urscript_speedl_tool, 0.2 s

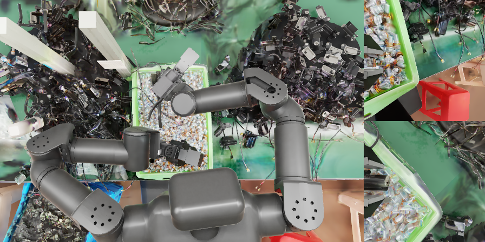R -26 1184 246, 8 96 28, 76 12 -64, 42. L 41 1195 -46, 55 82 -15, -27 0 -96, 22. Camera 1321, 0 100 7, 100 0 0

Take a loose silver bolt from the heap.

speedl(in_tool([-0.002, 0.001, 0.026, 0.00, 0.00, 0.00]), a=5) # right
rq_move(156) # right
speedl(in_tool([-0.010, 0.001, 0.013, 0.00, 0.00, 0.00]), a=5) # left
rq_move(204) # left
